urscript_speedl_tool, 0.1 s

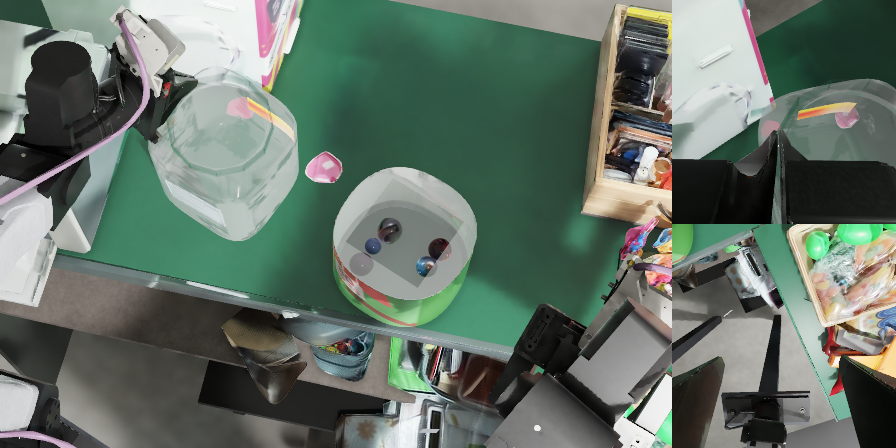R 215 1007 249, 29 86 43, 84 -1 -54, 87. L -170 1104 656, 69 28 67, 68 8 -73, 1. Camera 1336, 0 92 40, 100 0 0

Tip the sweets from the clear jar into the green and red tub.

speedl(in_tool([0.000, 0.000, 0.000, 0.00, 0.00, 0.00]), a=5) # right
rq_move(0) # right
speedl(in_tool([0.006, -0.002, 0.002, 0.00, 0.00, 0.00]), a=5) # left
rq_move(255) # left
